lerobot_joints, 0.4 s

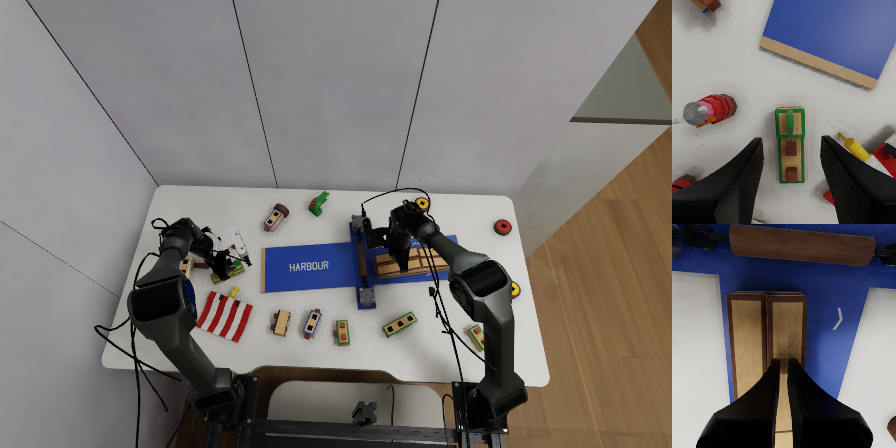R joints 27 125 -93 -3 61 -71, 385 -114 67, 0 0 -100, 99 15 0, 6. L joints 19 110 -66 -17 50 91, 350 358 84, 12 -23 -97, -88 -47 0, 45. Camera -82 42 1089, 48 1 -88, 2 -100 0
{"right_j1.pos": 27.1, "right_j2.pos": 124.7, "right_j3.pos": -93.1, "right_j4.pos": -2.6, "right_j5.pos": 61.3, "right_j6.pos": -70.8, "right_grip.pos": 6, "left_j1.pos": 19.3, "left_j2.pos": 109.9, "left_j3.pos": -65.9, "left_j4.pos": -17.5, "left_j5.pos": 50.5, "left_j6.pos": 90.7, "left_grip.pos": 45}

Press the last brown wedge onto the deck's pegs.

{"right_j1.pos": 27.1, "right_j2.pos": 128.2, "right_j3.pos": -91.3, "right_j4.pos": -2.6, "right_j5.pos": 60.8, "right_j6.pos": -70.7, "right_grip.pos": 5, "left_j1.pos": 19.3, "left_j2.pos": 109.9, "left_j3.pos": -65.9, "left_j4.pos": -17.5, "left_j5.pos": 50.5, "left_j6.pos": 90.7, "left_grip.pos": 47}
